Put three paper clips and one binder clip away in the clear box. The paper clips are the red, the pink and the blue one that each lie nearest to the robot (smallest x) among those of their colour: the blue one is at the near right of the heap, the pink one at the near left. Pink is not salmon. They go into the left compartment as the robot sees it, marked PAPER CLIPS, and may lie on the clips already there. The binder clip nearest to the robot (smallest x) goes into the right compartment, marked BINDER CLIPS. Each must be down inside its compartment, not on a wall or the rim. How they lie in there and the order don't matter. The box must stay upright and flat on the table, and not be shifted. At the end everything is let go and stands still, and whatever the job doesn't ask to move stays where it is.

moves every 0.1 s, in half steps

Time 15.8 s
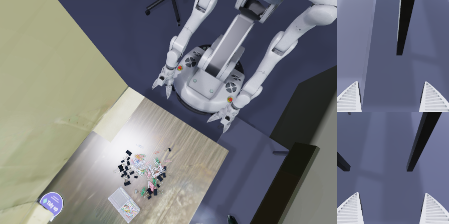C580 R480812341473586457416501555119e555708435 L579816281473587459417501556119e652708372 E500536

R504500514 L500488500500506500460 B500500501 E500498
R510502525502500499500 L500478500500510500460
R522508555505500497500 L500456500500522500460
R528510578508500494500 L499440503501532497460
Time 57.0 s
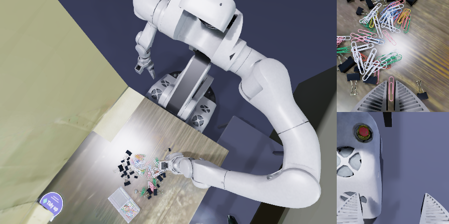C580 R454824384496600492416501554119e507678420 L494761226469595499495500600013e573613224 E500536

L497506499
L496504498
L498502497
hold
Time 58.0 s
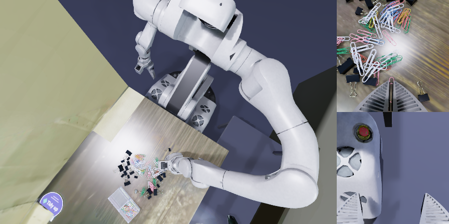C580 R454824384496600492416501554119e507678420 L493762226469595499496500600004e572613224 E500536

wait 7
L500502500
hold
hold
hold
hold
hold
L499486498
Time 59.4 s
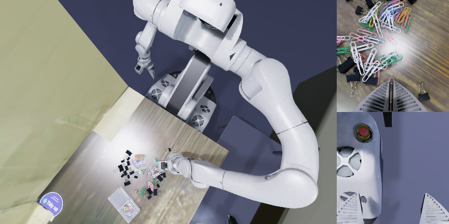C580 R454824384496600492416501554119e507678420 L494762226470595498496500600004e572613224 E500536

L499470498
L490452492
L483442482
L483454478
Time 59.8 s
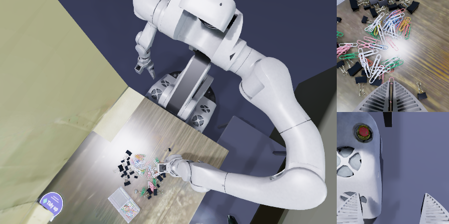C580 R454824384496600492416501554119e507678420 L492754224470595499496500600004e573608225 E500536

L487470480
L493484490
L496492498
hold
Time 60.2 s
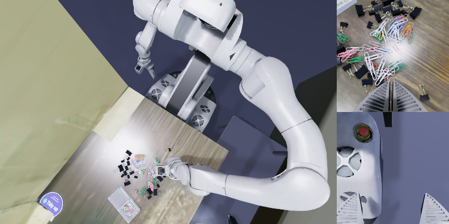C580 R454824384496600492416501554119e507678420 L491751222470595498496500600004e573606226 E500536

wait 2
L491496489499500503500
L481494479497502502500
L458488451491504504500
L441486431487508506500
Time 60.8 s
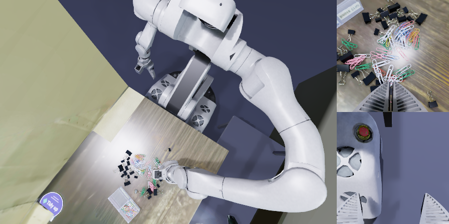C580 R454824384496600492416501554119e507678420 L486749215468595495498504600004e569606226 E500536

L429486413486510507500
L421484406484512505500
L416484402484512505500
L416484402483512507500
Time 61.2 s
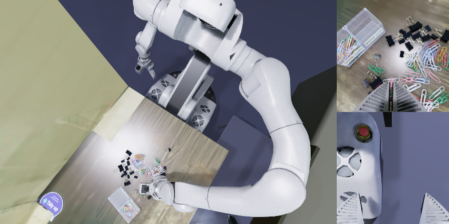C580 R454824384496600492416501554119e507678420 L470745195463592488505515599004e557606226 E500536

L416484402483512507500
L416484405484512505500
L418486408484512505500
L420488411484512505500
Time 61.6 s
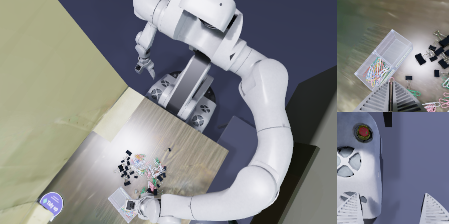C580 R454824384496600492416501554119e507678420 L454741175459589480511526596003e544610227 E500536

L433502427486512504500
L444518441486510504500
L463540465492506503500
L477556484
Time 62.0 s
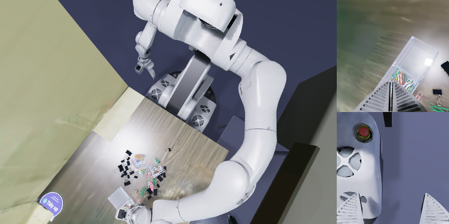C580 R454824384496600492416501554119e507678420 L444744163455586476515534593003e534619229 E500536

L491550497
L495538503
L496520505
L498508504
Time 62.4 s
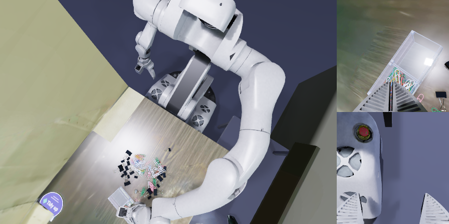C580 R454824384496600492416501554119e507678420 L444750163456586476515533593003e531624230 E500536

hold
hold
L501488504498508501510
L504476507497514499510
L518466510492526498506
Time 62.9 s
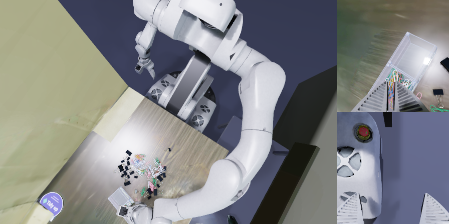C580 R454824384496600492416501554119e507678420 L444748165454586478523535591011e534622229 E500536

L530460514489536498500
L546474520489544498500
L555488519486548497500
L554502520486546497500
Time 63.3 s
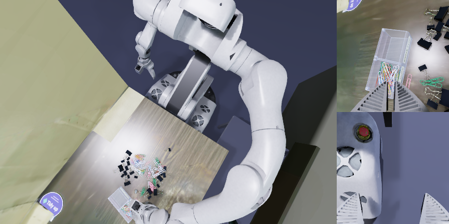C580 R454824384496600492416501554119e507678420 L454746168451586485551542575012e542617226 E500536

L545504518487542499500
L532514515493532500500
L521522510496522501500
L511542505497510499500
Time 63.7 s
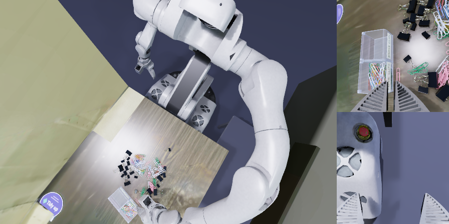C580 R454824384496600492416501554119e507678420 L459748171449585491565546560012e546618225 E500536

L501556504
L493548504
L492536505
L495520503
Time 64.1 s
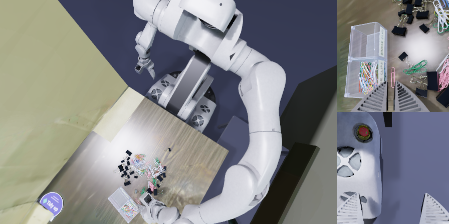C580 R454824384496600492416501554119e507678420 L459757171449586491566545560012e543625225 E500536

L498508504
hold
hold
hold
L496506501500500500493
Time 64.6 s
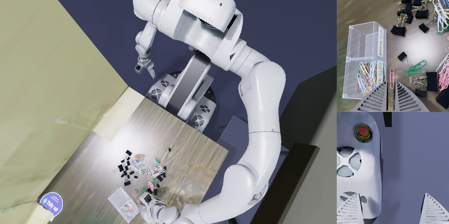C580 R454824384496600492416501554119e507678420 L459757171449586491566545560009e542626226 E500536

L491510501500500500493
L490514499
L490516499500500500505
L493516500500500500505
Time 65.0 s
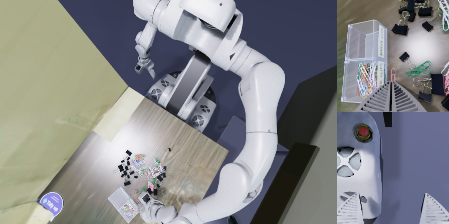C580 R454824384496600492416501554119e507678420 L457760170449586490566546559000e540629226 E500536

L494512502502500499505
L494508502502500499505
L494506502501500502505
L497506502501500502505
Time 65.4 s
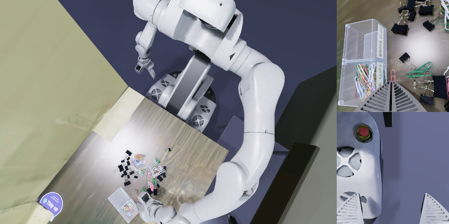C580 R454824384496600492416501554119e507678420 L456761170449586491566546559000e539631227 E500536

L498504501500500500505
L498502501500500500505
L500500500500498500505
L502500499500498500505
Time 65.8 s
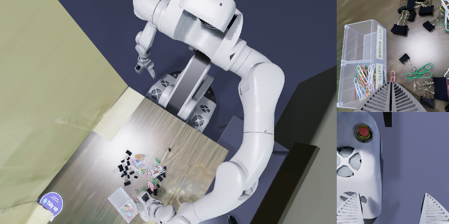C580 R454824384496600492416501554119e507678420 L455762171449586491567546559000e538631227 E500536

L502500499502498499505
L501500497500498500505
L501500497500500500505
L501502502500500500505
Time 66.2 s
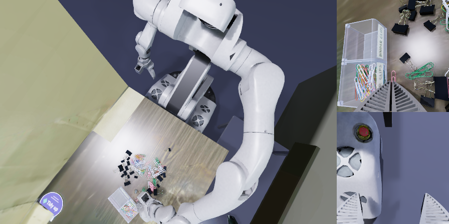C580 R454824384496600492416501554119e507678420 L455762170449586490566546559000e538631227 E500536

L501502502500500500505
L501502502500500500505
L502502499500500500505
L502502499500500500505
L502502499500500500505
L500504500500500500505
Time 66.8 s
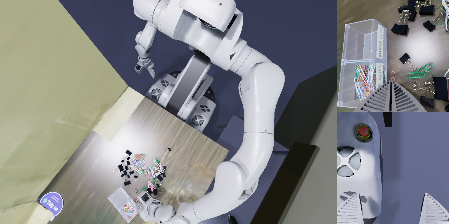C580 R454824384496600492416501554119e507678420 L455762170449586490566546559000e538631227 E500536

L500502500500500500505
L499502503500500500505
L499502503500500500505
L501502502500500500505
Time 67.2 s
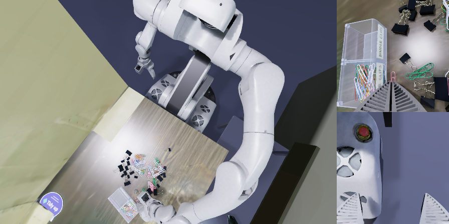C580 R454824384496600492416501554119e507678420 L455762170449586490566546559000e538632227 E500536

L500502500502500499505
L500502500502500499505
L501502502500500500505
L501500502500500500505
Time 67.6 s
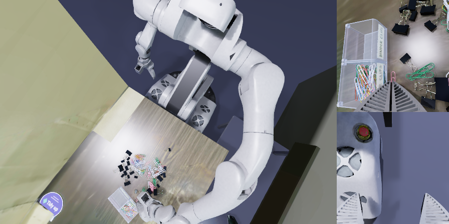C580 R454824384496600492416501554119e507678420 L455762170449585490566546560000e538632227 E500536

L501500502500500500505
L503502501500500500505
L504502499500500500505
L503500498500500500505
L502500499500500500505
L502500499500500500505
L504502499500500500505
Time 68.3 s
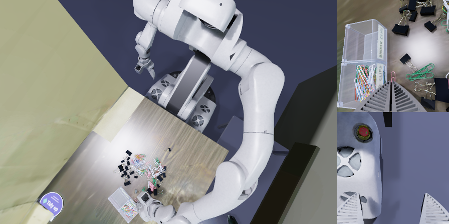C580 R454824384496600492416501554119e507678420 L455762170449585490566546560000e538632227 E500536

L506502501500500500505
L509502506500500500505
L511502510501502497505
L513500508501502497505
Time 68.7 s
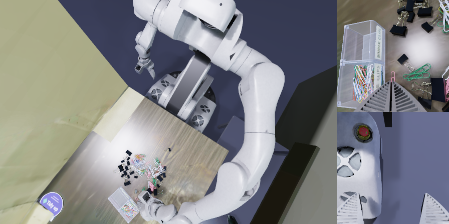C580 R454824384496600492416501554119e507678420 L456762171448585491566546560000e539631227 E500536

L515502509499500498505
L517502508499500498505
L517500508499500498505
L516500506499500498505
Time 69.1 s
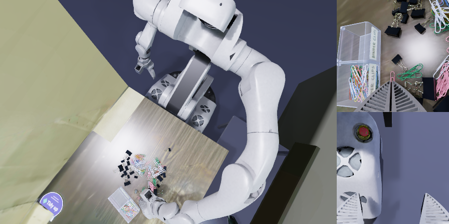C580 R454824384496600492416501554119e507678420 L459762174449585491566546560000e542628226 E500536

L516502506500500500505
L513502506500500500505
L513502506499500498505
L512502504499500498505
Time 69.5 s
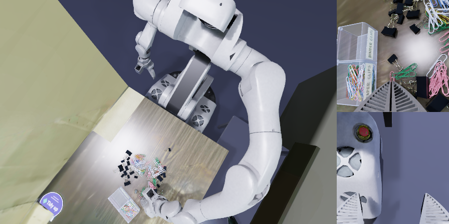C580 R454824384496600492416501554119e507678420 L461762175448585491566546560000e544627225 E500536

L509502503499500498505
L507502500499500498505
L504502499501500497505
L503502498499500498505
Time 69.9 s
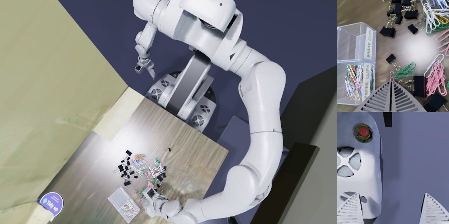C580 R454824384496600492416501554119e507678420 L461762175449585491566546560000e544626225 E500536

L503500498500500500505
L503500498500500500505
L502502499500500500505
L502502499499500498505
L502500499499500498505
L502500499500496500505
L502502499500490500505
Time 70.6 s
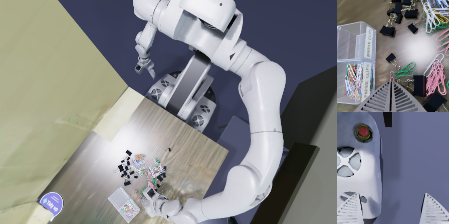C580 R454824384496600492416501554119e507678420 L461762175449585490565546561000e545625225 E500536

L499500498500480500505
L501500497500472500505
L501500497502468499505
L501500497502464499505
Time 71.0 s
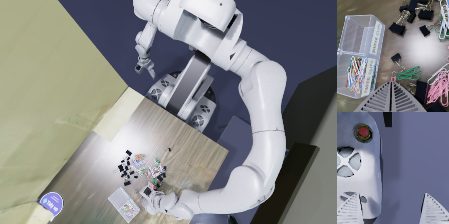C580 R454824384496600492416501554119e507678420 L461762174452585480551546573000e545622225 E500536

L501502497499462498505
L502502499499462498505
L502502499502462499505
L500502500502462499505
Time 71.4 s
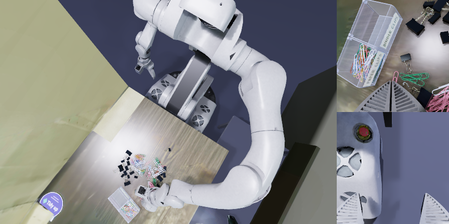C580 R454824384496600492416501554119e507678420 L462762173460586467529546584000e543621226 E500536

L499504503500462500505
L499504506500464500505
L501506504502466499505
L498504501501468497505
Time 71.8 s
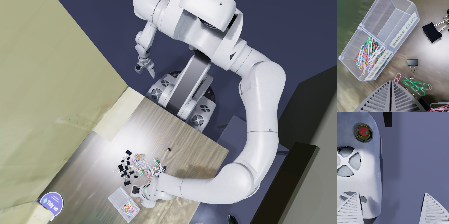C580 R454824384496600492416501554119e507678420 L461762173469586458506545589000e539623227 E500536

L500504500499472498505
L499504503500476500505
L501504502502482499505
L500504500502486499505
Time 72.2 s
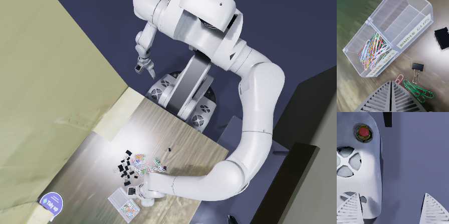C580 R454824384496600492416501554119e507678420 L461762173477586454493546589000e535626228 E500536

L498502501500492500505
L499502503500498500505
L501502504501500502505
L499502503501500502505
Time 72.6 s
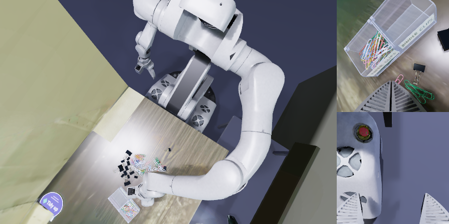C580 R454824384496600492416501554119e507678420 L461762172477585453491546588000e534626228 E500536

L499502503502500499505
L499502503502500499505
L498502504500500500505
L499500503500500500505
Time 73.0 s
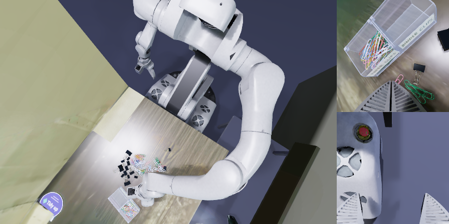C580 R454824384496600492416501554119e507678420 L461762172478586453491546588000e534626229 E500536

L499500503500500500505
L502502499501498502505
L506502494501496502505
L513500484500492500505
L519500478500490500505
L527502475500488500505
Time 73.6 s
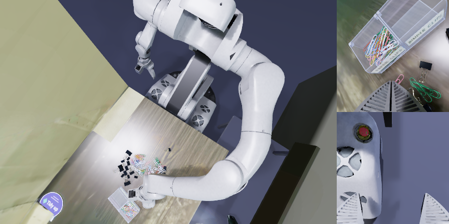C580 R454824384496600492416501554119e507678420 L464762170479585452487546588000e535626228 E500536

L530502476502488499505
L533502478502486499505
L535502484500486500505
L538502489500486500505
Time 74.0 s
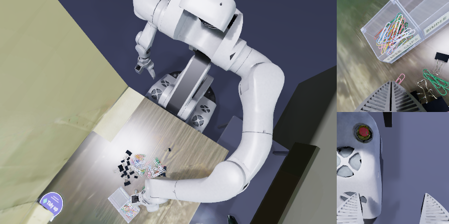C580 R454824384496600492416501554119e507678420 L470762165484585451479546586000e537627228 E500536

L537502497502486499505
L536502507502486499505
L535502513500488500505
L535502513500488500505
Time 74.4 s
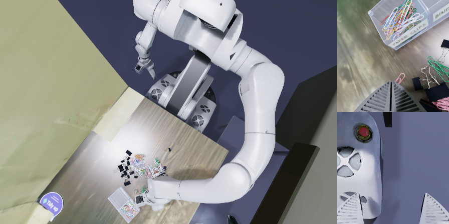C580 R454824384496600492416501554119e507678420 L477762166489585449472546584000e540627226 E500536

L533502514501488502505
L530502516501488502505
L529502515501488502505
L520502513501492502505
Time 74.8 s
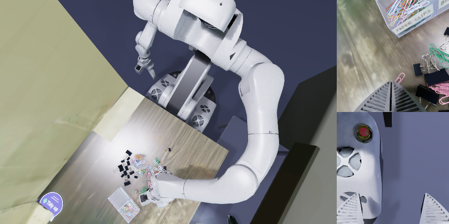C580 R454824384496600492416501554119e507678420 L483762169492585449466546582000e544627225 E500536

L515502509501494502505
L507502507503496501505
L503502505503498501505
L501502504501498502505
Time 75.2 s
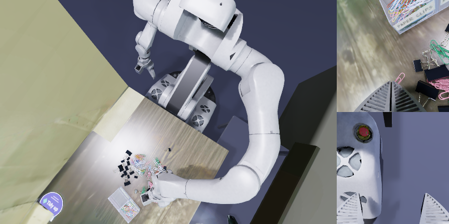C580 R454824384496600492416501554119e507678420 L484762169493586449464546581000e546627225 E500536

L499502503500498500505
L499502503500498500505
L498502504501500502505
L499502503501500502505
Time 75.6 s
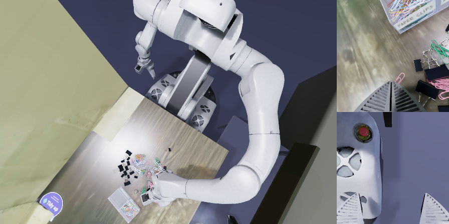C580 R454824384496600492416501554119e507678420 L485762169493585448464546581000e546627225 E500536

L499502503502500499505
L499500503502500499505
L498500504500500500505
L498502504501500502505
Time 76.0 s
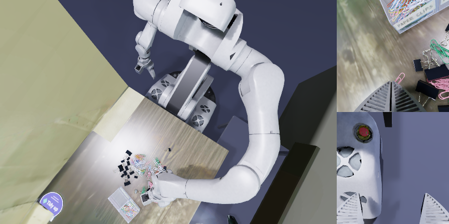C580 R454824384496600492416501554119e507678420 L485762169493585449464546581000e546627225 E500536

L499502503501498502505
L497486502500498500505
L497470502500500500505
L494472502510514501513
L492482498519528504513
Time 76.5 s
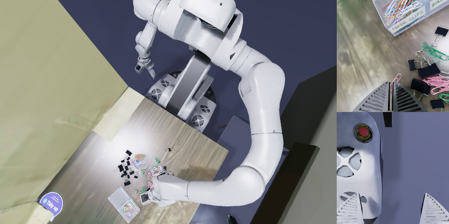C580 R454824384496600492416501554119e507678420 L483760172489589455470540587008e548623224 E500536

L498486489522536505507
L498486489525540505500
L497486488526542507500
L490484485527542509500
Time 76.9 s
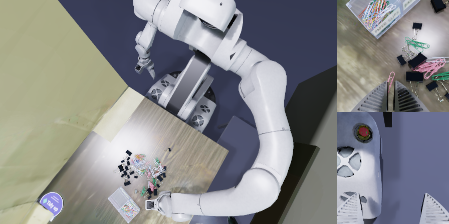C580 R454824384496600492416501554119e507678420 L484760173476595481498519598011e552619224 E500536

L488486486524538508500
L486488485522536507500
L487496492518532505500
L493502493514526503500
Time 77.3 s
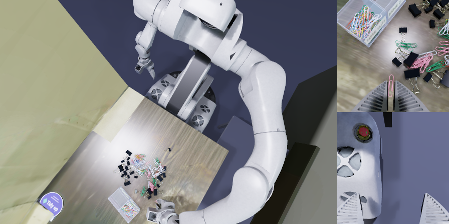C580 R454824384496600492416501554119e507678420 L482757172470595503521503598011e548623224 E500536

L495504496508518502500
L495504496504512502500
L493502497501506502500
L495500496
